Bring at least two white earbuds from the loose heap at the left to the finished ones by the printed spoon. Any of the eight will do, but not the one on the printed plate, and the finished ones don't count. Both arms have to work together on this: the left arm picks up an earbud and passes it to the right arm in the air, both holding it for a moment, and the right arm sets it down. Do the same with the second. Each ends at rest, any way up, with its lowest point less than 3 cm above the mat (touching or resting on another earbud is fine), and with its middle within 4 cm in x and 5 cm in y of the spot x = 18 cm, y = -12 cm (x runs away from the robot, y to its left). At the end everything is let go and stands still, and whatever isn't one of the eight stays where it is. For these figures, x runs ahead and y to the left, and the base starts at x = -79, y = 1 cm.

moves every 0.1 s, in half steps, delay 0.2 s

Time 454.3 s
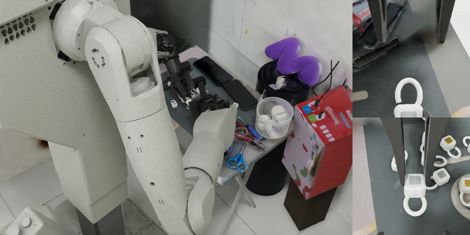C549 R521827550466561571590500543039e504774410 L516832560537552423410500456018e395775573 E500563

R499502507
R496506513
R492512520
R489514526
R493508519
R495504517
R496506516
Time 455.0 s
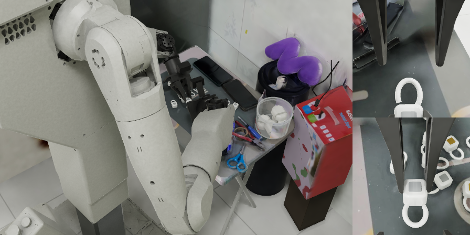C549 R519830553466562571590501543039e503776413 L516832560537552423410500456018e395775573 E500563

R496506516
R493504516
R495504514
R497502511
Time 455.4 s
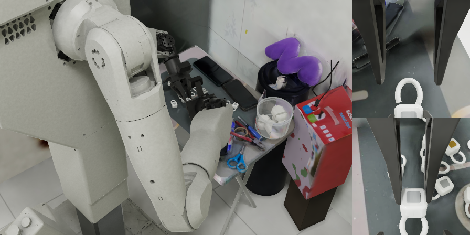C549 R519832555466561571590500543039e503777415 L516832560537552423410500456018e395775573 E500563

R496502510
R496502510
R496502510
R497500509
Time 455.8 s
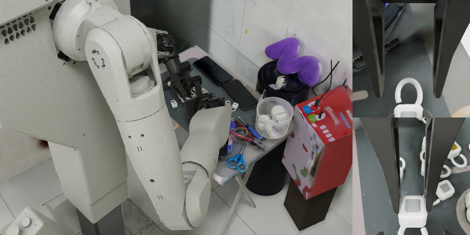C549 R518833557466561571590500543039e502777417 L516832560537552423410500456018e395775573 E500563

R499498504501500499495
R500496503501500499495
R497496503500498500493
R499498501500498500493
